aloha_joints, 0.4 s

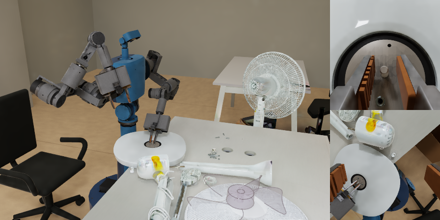R joints 66 9 -112 -57 -129 -91, 220 -484 371, 30 4 -95, -66 -71 -24, 68. L joints 21 110 -71 -67 45 -2, 249 -202 66, 2 -70 -71, -100 -2 -1, 18. Camera 863 -1675 826, -32 88 -34, 94 34 0
[0.371, 1.912, -1.236, -1.164, 0.793, -0.035, 0.26, 1.156, 0.155, -1.962, -1.002, -2.244, -1.595, 1.00]

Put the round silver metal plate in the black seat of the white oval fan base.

[0.228, 1.891, -1.299, -1.269, 0.804, -0.092, 0.76, 1.156, 0.155, -1.962, -1.002, -2.244, -1.595, 1.00]
